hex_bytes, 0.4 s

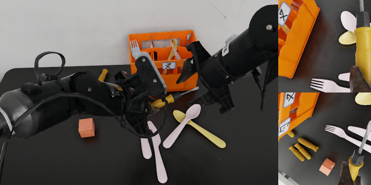R 89 387 341, -45 85 27, 39 46 -80, 45. L 9 423 329, 53 73 43, 36 27 -89, 17. Camera 557, -3 75 66, 100 4 0

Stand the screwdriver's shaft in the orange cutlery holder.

8217F89677F67AB802A8E800800800800800800FFF
